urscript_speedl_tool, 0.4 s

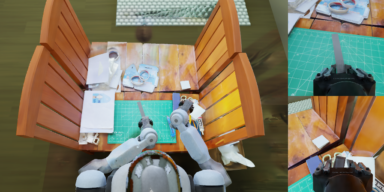R 300 1270 464, 37 74 56, 84 0 -55, 43. L 7 1350 377, -8 82 57, 99 -1 15, 26. Camera 1360, 0 93 37, 100 0 0

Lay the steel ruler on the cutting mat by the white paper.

speedl(in_tool([0.000, 0.000, 0.000, 0.00, 0.00, 0.00]), a=5) # right
rq_move(149) # right
speedl(in_tool([0.027, 0.002, -0.038, 0.01, 0.00, 0.01]), a=5) # left
rq_move(200) # left
